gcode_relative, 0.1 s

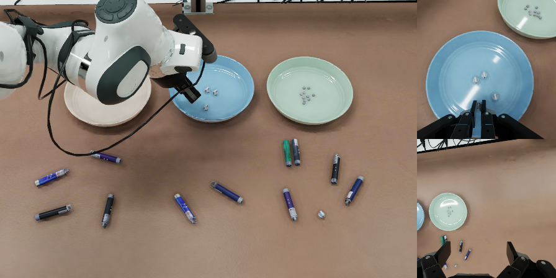R 630 -442 383, 9 0 -100, -15 -99 -1, 88. L 652 21 48, 26 -33 -91, -82 -58 -2, 11. Camera -8 -2 854, 55 -1 -83, -1 -100 1

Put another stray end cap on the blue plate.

T2 G91 G1 X-0.1 Y0.3 Z-2.7 A-0.1 B0.1 C0.0 S0.0
